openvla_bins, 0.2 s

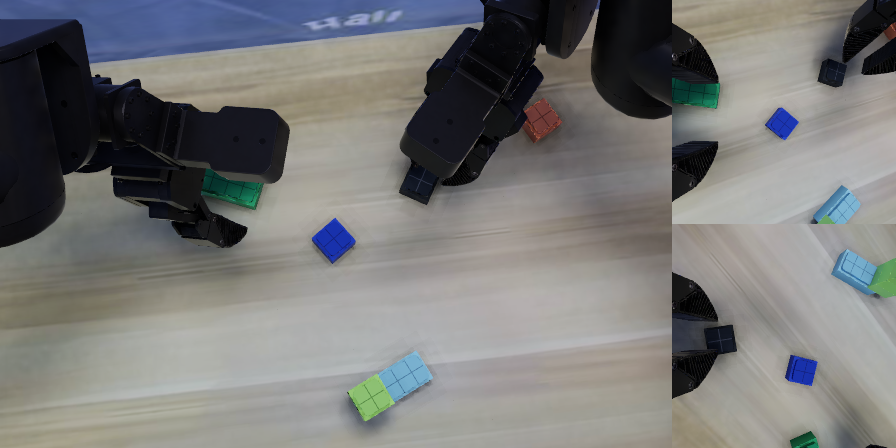R 98 -60 939, -20 44 88, -83 -56 9, 26. L -92 -26 909, 36 22 91, -16 97 -18, 52. Camera 972, 0 -19 -98

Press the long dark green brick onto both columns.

126 128 129 128 128 122 81 123 122 131 127 128 134 128
